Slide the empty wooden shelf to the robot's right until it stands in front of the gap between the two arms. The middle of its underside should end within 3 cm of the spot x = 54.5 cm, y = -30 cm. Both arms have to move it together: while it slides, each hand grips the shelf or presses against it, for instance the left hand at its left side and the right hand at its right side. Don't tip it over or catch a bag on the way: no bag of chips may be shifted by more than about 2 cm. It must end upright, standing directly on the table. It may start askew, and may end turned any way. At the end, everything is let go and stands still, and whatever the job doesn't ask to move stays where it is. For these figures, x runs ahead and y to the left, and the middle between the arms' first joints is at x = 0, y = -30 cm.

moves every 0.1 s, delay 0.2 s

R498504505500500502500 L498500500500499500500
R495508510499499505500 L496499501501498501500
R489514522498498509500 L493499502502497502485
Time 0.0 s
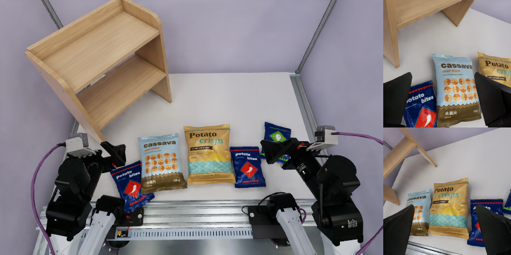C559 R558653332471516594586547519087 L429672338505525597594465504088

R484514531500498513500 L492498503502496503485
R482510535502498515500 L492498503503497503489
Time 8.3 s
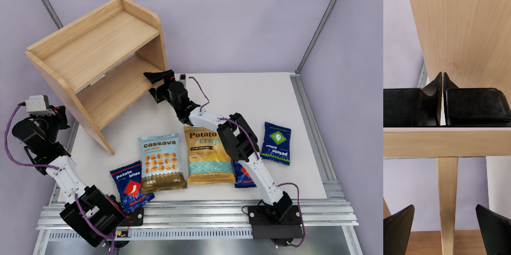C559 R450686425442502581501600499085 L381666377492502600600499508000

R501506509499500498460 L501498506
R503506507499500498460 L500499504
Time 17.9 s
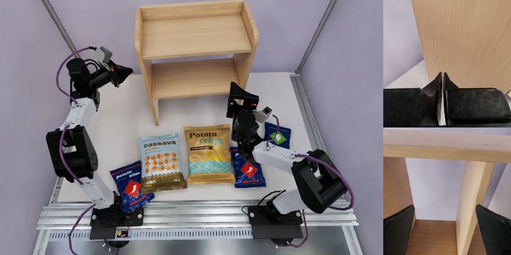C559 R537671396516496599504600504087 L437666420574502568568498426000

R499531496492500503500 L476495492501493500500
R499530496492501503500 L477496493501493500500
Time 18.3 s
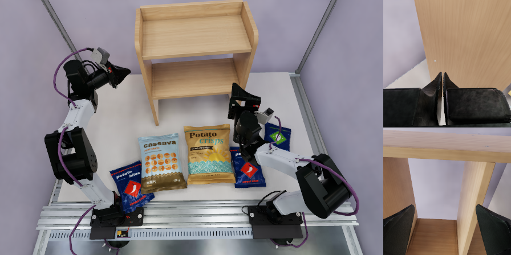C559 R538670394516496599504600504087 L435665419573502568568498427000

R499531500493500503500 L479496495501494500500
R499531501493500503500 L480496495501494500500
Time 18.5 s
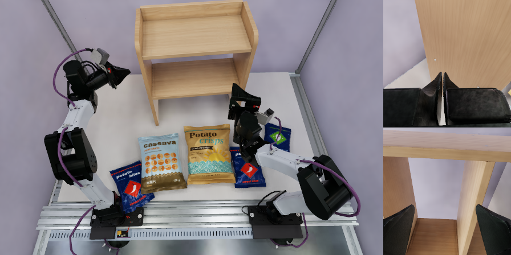C559 R538670394516496599504600504087 L435665419573502569569498427000

R499531501493500503500 L480496495501494500500
R498526501494500504500 L480496495501493500500
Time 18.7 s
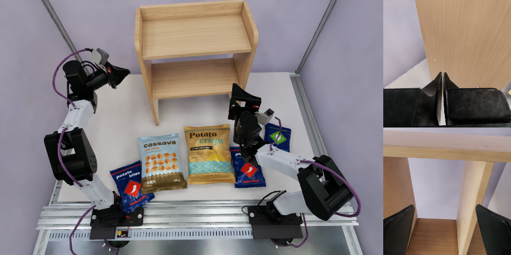C559 R538671394516496599505600503087 L435665419573502569569498427000

R498520502495500504500 L482496496501494500500
R498514502497500504500 L489496498501496500500
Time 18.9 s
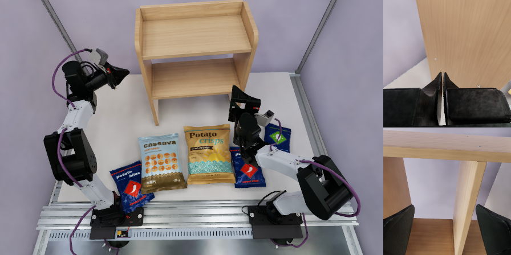C559 R539673393516498599505600501087 L433665418572502569569498428000

R499506501499500503500 L496498501
L499502502
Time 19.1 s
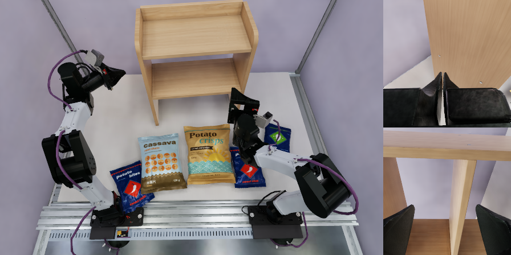C559 R538677394516502599504600498087 L430664417570501571571499430000

L500504502
R501497500 L500504502
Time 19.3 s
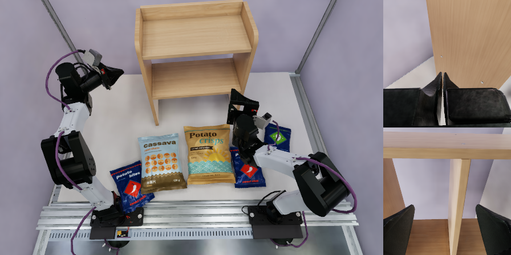C559 R538678394516503599503600497087 L429663417569501572572500431000

R501497500 L501503501
R501498500 L501502501
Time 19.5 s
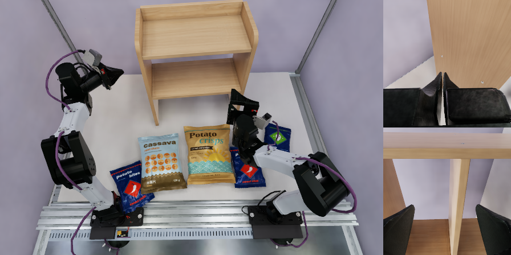C559 R538678394516503599502600497087 L429663417569501572572500431000

R500498500 L501503501
R500498500 L501502501
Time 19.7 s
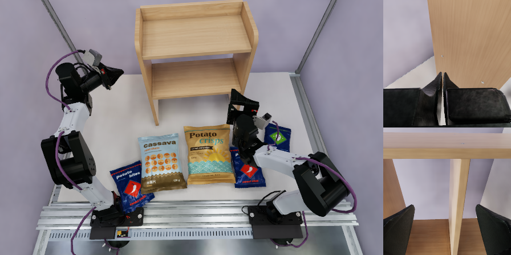C559 R538678394516503599502600497087 L429663417569501572572500431000

R500498500 L501502501
R500498500 L501502501
R500498500 L501502501
R500498500 L501502501
R501498500 L501502501
L501502501
L501502501
hold
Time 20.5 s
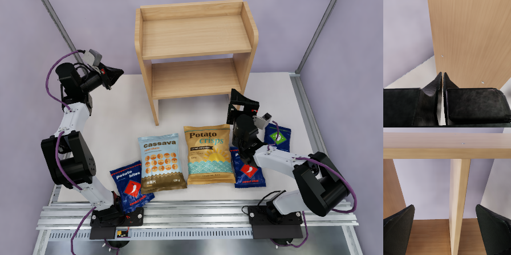C559 R538678394516503599502600497087 L429663417569501573573500431000

hold
hold
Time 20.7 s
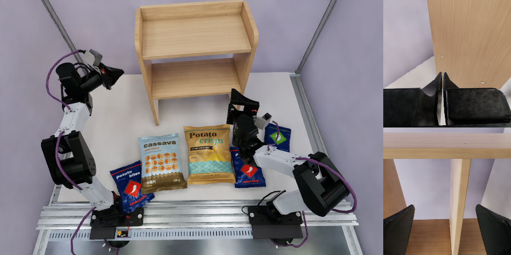C559 R538678394516503599501600497087 L429663417569501572572500431000

hold
hold
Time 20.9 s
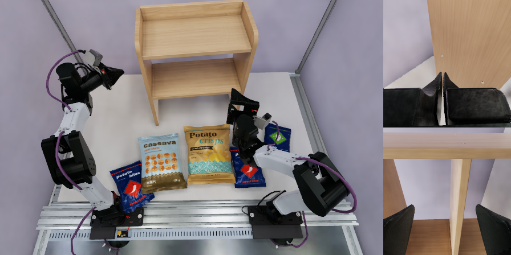C559 R538678394516502599501600497087 L429664417569501572572499431000

hold
hold
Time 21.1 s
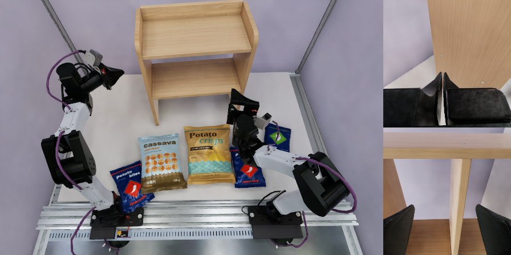C559 R538678394516502599502600497087 L429664417569501572572499431000

hold
hold
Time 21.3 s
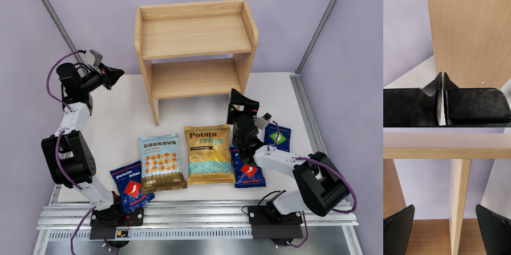C559 R538678394516502599502600497087 L429664417569501572572499431000

hold
hold
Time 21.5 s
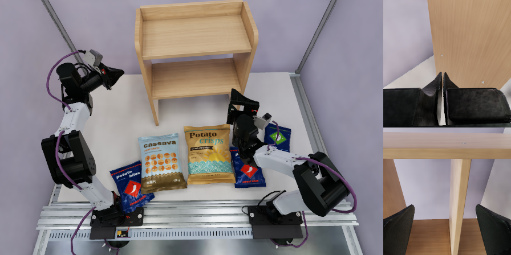C559 R538678394516502599502600497087 L429664417569501572572499431000

hold
hold
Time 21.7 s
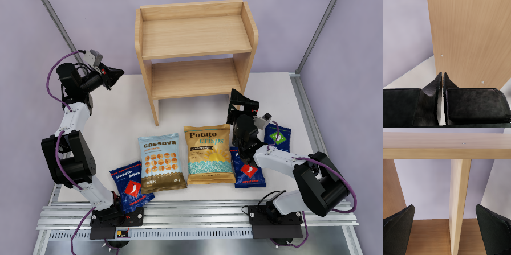C559 R538678394516502599502600497087 L429664417569501572572499431000

hold
hold
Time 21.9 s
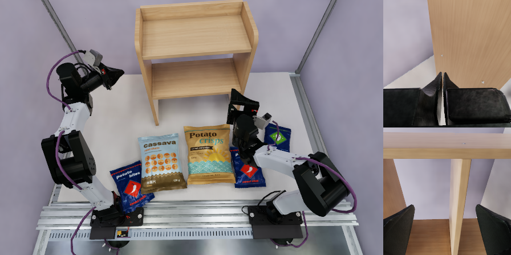C559 R538678394516502599502600497087 L429664417569501572572499431000

hold
hold
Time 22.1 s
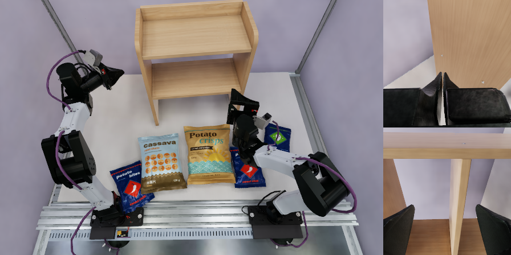C559 R538678394516502599502600497087 L429664417569501572572499431000

done
